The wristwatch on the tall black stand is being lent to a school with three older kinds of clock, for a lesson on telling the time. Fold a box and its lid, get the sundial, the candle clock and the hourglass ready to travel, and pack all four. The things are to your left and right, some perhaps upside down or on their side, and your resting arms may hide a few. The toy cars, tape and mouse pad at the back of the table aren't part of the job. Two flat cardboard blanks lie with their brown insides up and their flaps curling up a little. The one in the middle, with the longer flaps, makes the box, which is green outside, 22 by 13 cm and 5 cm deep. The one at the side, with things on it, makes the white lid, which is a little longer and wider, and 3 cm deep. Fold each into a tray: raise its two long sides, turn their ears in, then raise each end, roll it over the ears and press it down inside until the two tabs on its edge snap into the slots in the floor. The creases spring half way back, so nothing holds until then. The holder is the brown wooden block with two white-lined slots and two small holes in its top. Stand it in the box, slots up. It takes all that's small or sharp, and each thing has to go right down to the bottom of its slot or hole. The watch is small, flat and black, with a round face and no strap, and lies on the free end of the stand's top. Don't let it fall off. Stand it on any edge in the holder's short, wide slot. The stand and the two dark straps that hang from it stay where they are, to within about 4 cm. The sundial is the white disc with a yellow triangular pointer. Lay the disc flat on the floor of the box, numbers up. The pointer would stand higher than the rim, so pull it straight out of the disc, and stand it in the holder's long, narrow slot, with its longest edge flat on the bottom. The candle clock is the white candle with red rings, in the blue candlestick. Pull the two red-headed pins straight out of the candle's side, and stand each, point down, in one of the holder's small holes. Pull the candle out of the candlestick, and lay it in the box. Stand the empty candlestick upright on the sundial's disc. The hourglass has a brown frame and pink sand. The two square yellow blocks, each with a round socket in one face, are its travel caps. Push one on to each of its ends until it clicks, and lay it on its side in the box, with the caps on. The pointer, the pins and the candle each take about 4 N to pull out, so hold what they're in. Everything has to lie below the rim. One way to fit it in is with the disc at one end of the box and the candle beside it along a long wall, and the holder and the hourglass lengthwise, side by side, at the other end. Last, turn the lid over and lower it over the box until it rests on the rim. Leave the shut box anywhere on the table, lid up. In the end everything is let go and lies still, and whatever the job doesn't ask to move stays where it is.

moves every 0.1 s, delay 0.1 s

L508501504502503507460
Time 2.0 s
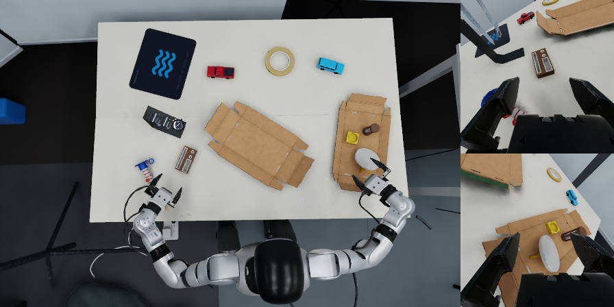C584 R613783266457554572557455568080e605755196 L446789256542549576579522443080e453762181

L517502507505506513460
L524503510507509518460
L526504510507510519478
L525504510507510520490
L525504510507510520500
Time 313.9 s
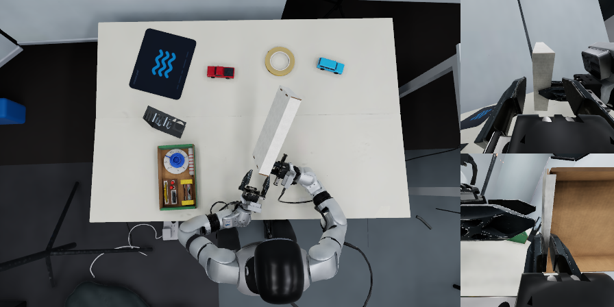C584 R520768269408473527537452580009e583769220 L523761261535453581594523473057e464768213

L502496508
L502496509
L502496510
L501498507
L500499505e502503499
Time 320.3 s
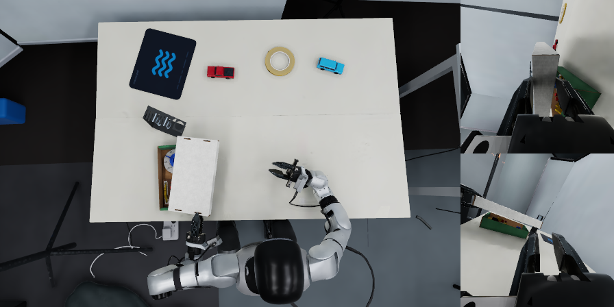C584 R531771266408473527537452580021e587769216 L469780229512493599514599505034e446740181

L482512497495493508490e503501487
L485511498495494507490e504501485
L488508499497496506490
L491505503498498505490
L491508499497497505490
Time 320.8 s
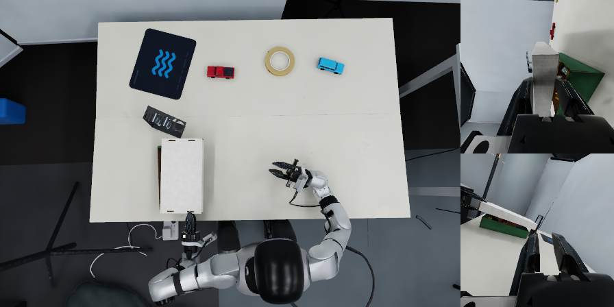C584 R531771266408473527537452580021e587769216 L462783230502497600505600503034e446741177

L490509497496496504490
L490509497496496505490e504502488
L492508496496498504490e504500487
L495505497497500504490
L498502498498501503490
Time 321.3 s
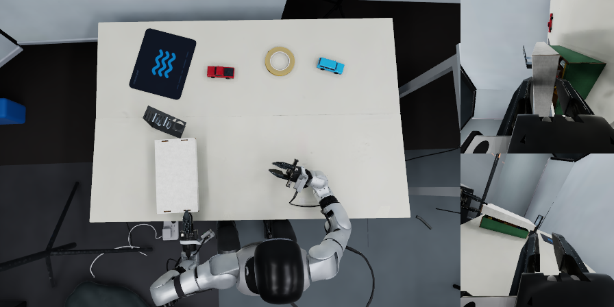C584 R531771266408473527537452580021e587769216 L459785231496499600502600501034e447742174

L499504495497500502490
L499504494497500502490
L500504495
L500503496
L500502497
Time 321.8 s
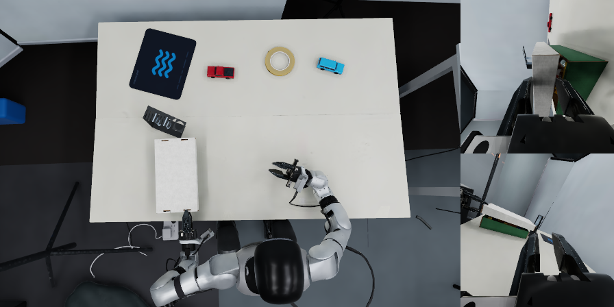C584 R531771266408473527537452580021e587769216 L459785231497500600500600500034e448742174

L500502498
hold
hold
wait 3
L498502500501500499490
L497505499
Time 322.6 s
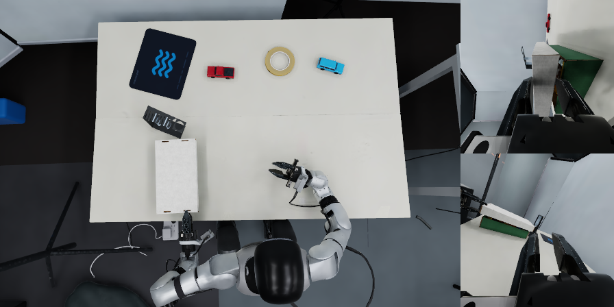C584 R531771266408473527537452580021e587769216 L459786230497501600499600499034e448742174

L496507499502499499490
L497506499
L498503499e505505491
Le504502492
hold
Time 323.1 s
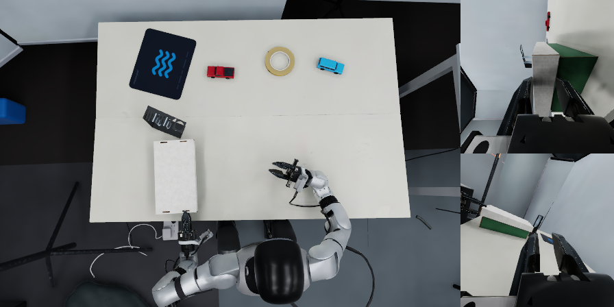C584 R531771266408473527537452580021e587769216 L458788230496500600500600500034e448744172

L500499502
hold
hold
hold
hold
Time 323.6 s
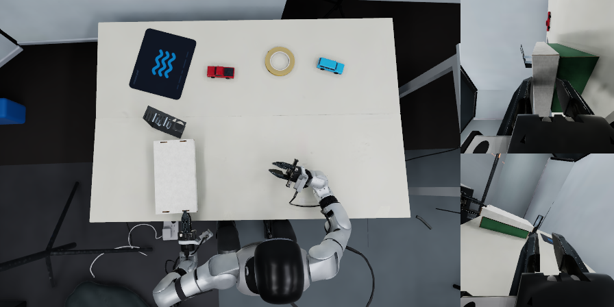C584 R531771266408473527537452580021e587769216 L458788230496499600500600501034e449745171

hold
L500503500
L500506500501500499490
L500505500
L501506500
L501506500
L501506500498500500490e505504493
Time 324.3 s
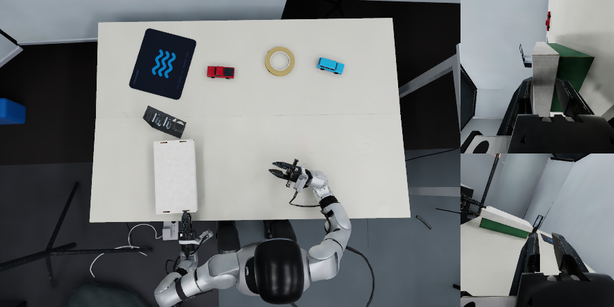C584 R531771266408473527537452580021e587769216 L457790230496499600501600501034e450747171

L500506499496500500490e503500493
L500504500496501500490
L501503502496501499490
L501501501
hold
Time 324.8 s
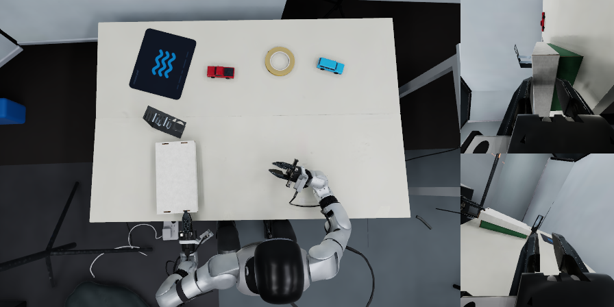C584 R531771266408473527537452580021e587769216 L458793230496504600501600496034e451747169

hold
hold
hold
hold
hold
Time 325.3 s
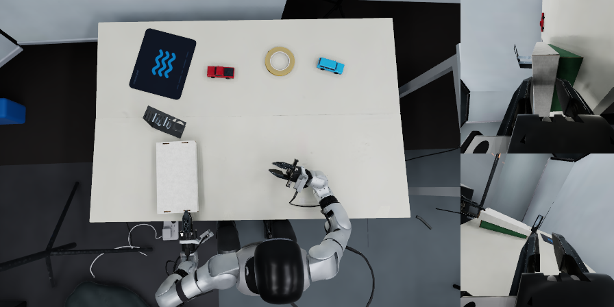C584 R531771266408473527537452580021e587769216 L458793230496505600502600495034e450747169

L500500500500500500540
L500500500500500501540
L500500500500500500537
L500500500500500500517
hold
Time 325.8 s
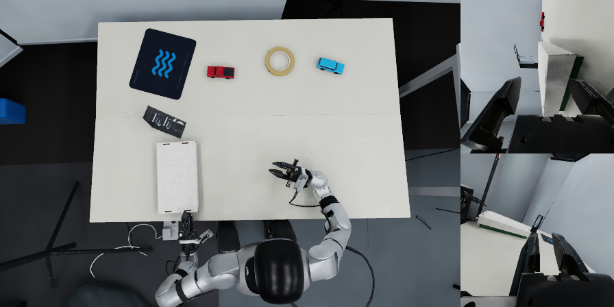C584 R531771266408473527537452580021e587769216 L458793230496505600501600495075e450747169

hold
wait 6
L500500495
L500500490
L501494483
L501489479
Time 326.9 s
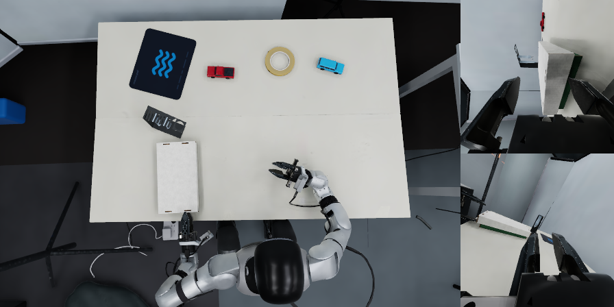C584 R531771266408473527537452580021e587769216 L458792228496505600502600495077e450745168

L502482477
L502478478e504478487
L502485486e505486489
L502490497
L502496503
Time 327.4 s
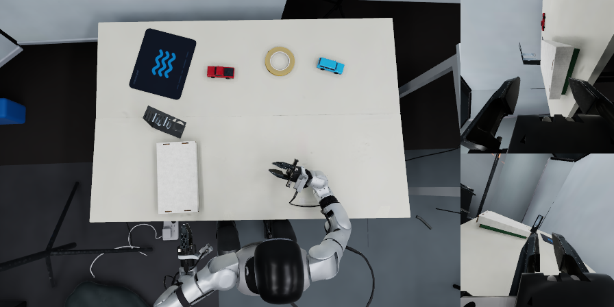C584 R531771266408473527537452580021e587769216 L458786218496506600501600494077e451738165

hold
hold
hold
hold
hold
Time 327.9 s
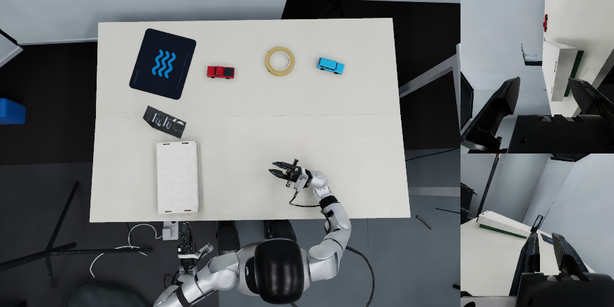C584 R531771266408473527537452580021e587769216 L458786219496505600501600495077e451738165

hold
hold
hold
hold
hold
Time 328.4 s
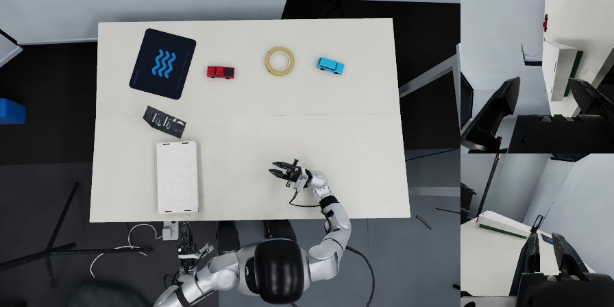C584 R531771266408473527537452580021e587769216 L458786219496505600502600495077e451738165

hold
hold
hold
hold
hold
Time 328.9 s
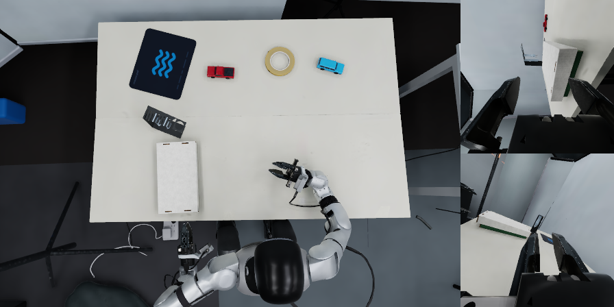C584 R531771266408473527537452580021e587769216 L458786219496505600502600495077e451738165

done
